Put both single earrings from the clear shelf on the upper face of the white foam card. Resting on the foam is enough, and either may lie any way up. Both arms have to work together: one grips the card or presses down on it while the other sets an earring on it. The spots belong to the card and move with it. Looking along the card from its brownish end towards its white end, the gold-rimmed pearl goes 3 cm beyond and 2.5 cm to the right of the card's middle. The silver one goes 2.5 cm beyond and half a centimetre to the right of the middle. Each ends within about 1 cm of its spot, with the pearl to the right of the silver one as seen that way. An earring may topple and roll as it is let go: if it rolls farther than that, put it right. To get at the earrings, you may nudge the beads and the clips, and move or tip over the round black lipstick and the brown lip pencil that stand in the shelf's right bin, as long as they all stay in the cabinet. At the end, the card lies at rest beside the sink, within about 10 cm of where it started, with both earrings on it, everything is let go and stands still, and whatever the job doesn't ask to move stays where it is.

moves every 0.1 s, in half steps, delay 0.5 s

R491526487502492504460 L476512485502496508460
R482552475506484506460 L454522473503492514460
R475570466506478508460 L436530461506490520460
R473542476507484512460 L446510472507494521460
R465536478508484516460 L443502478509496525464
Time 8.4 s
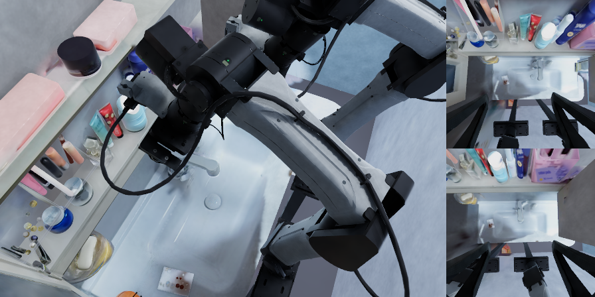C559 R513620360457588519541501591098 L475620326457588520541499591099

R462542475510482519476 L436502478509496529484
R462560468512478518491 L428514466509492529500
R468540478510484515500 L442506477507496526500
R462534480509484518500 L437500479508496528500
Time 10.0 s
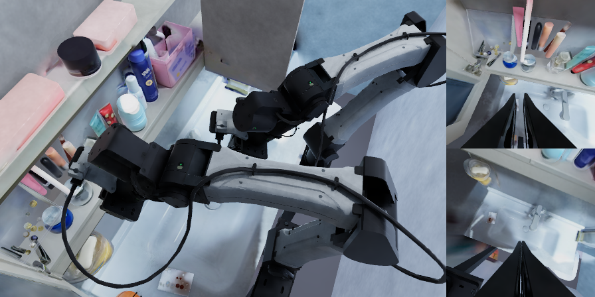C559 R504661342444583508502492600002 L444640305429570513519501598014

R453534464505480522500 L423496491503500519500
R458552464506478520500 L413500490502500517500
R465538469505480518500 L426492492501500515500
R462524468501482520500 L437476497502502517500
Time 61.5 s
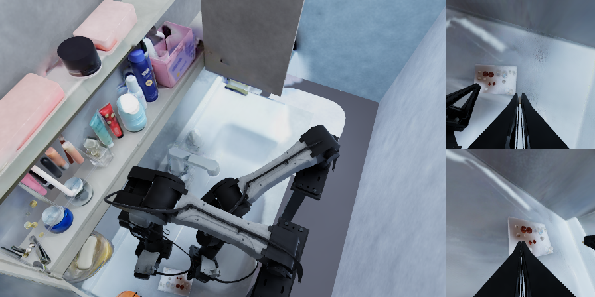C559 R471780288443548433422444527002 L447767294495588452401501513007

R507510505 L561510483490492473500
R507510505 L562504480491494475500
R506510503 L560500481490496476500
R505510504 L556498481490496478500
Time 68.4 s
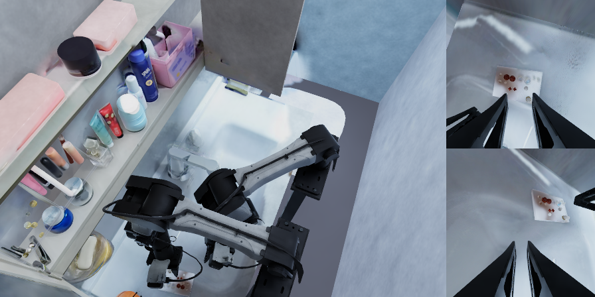C559 R487782302455570444411460522029 L459771289511587452401515504039

R441428479488496529500 L490456503
R444430480488496529500 L490456503502502504500
R441430475488496529500 L490460503
R438432469486496530500 L488464504
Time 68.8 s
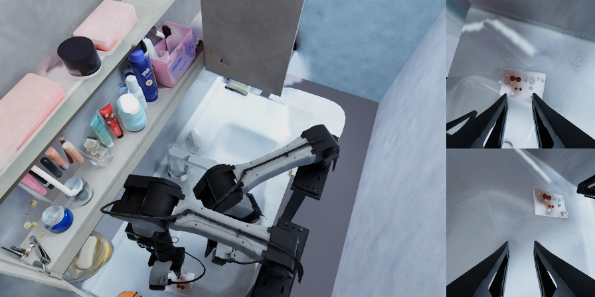C559 R491780305457573446410462520040 L461767288512588454401515504039

R435434467486496530500 L486468503
R434436465485496531500 L486468503
R434436465485496531500 L487468505
R435436467485496531500 L487468505
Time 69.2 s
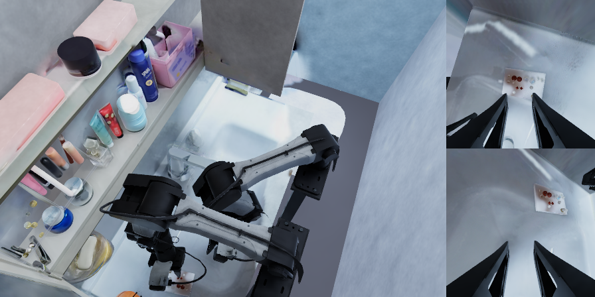C559 R492779308458574448409462519040 L462765288511589455401515504039

R439440467486496530500 L487472505
R450450475488496524500 L496482502
R468466483492498518500 L510494497
R481480490493498513500 L516500496499502494500
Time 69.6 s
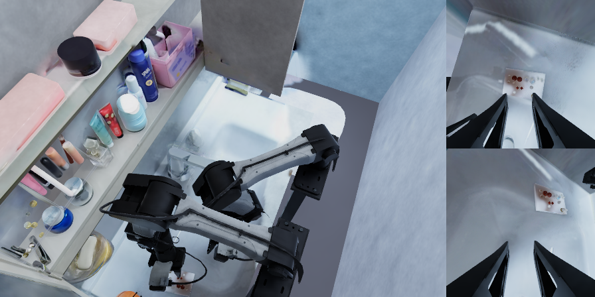C559 R492778308458574448409462519040 L462764288511589456401514504039

R490490494498500508500 L512502498
R495494498 L504502500
hold
R500504504
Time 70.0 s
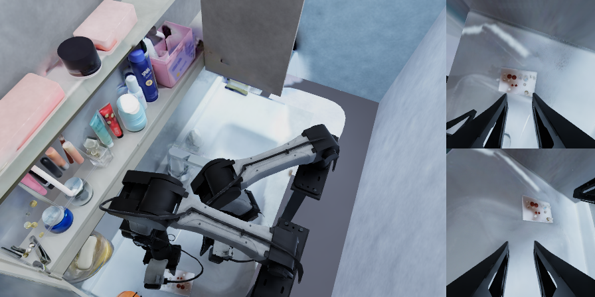C559 R486772304453568444412456519040 L458760289508590457401511505039

R501504502
R502504504
R505506504
R502504504
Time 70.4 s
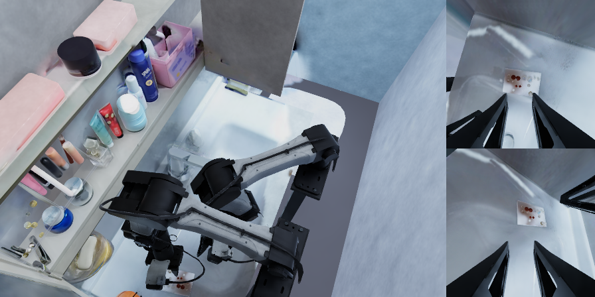C559 R484770303450565442414452520040 L460760288510589456401513505039

R502504504
R502504504
R502504504
R502504504
R502504504
R503504501
R503504501
R503504501
R504504503
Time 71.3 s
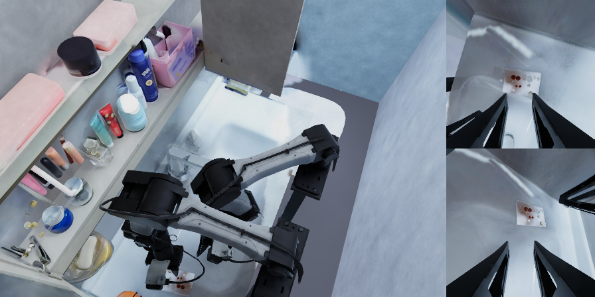C559 R484770303450565442415452520040 L460760288510589456401513505039

R505504502
R504504500
R504502500
hold
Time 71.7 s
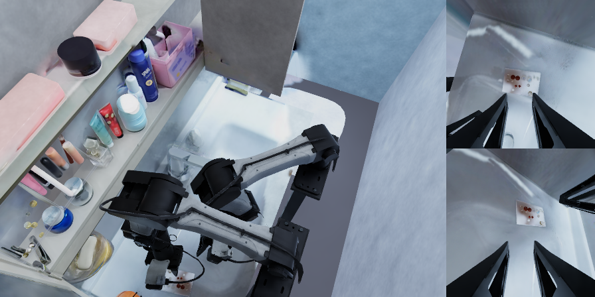C559 R484770304450565443415452520040 L460760288510589456401513505039

hold
hold
hold
hold
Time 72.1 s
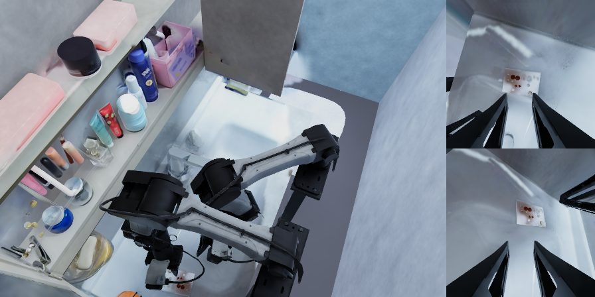C559 R484770304450565443415452520040 L460760288510589456401513505039

hold
hold
hold
hold
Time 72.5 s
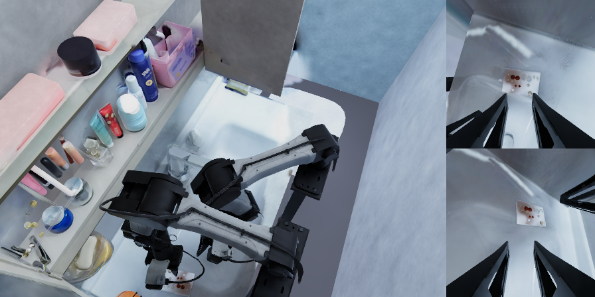C559 R484770304450565443415452520040 L460760288509589456401513505039

done
